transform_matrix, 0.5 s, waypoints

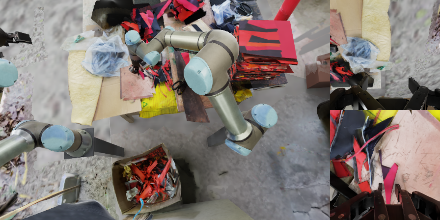R 425 106 -25, -7 4 -100, -61 79 7, 30. L 371 539 414, 45 2 -89, -2 100 2, 87. Camera -164 -9 1043, 28 -2 -96, -11 -99 -1
right matrix: -0.793 -0.605 -0.074 0.425 -0.608 0.793 0.037 0.106 0.036 0.074 -0.997 -0.025; gripper: 0.030
left matrix: -0.891 -0.020 0.453 0.371 -0.010 1.000 0.024 0.539 -0.453 0.017 -0.891 0.414; gripper: 0.087

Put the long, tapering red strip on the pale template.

right matrix: -0.798 -0.599 -0.067 0.425 -0.602 0.797 0.043 0.107 0.028 0.074 -0.997 -0.021; gripper: 0.000
left matrix: -0.891 -0.020 0.453 0.371 -0.010 1.000 0.024 0.539 -0.454 0.017 -0.891 0.414
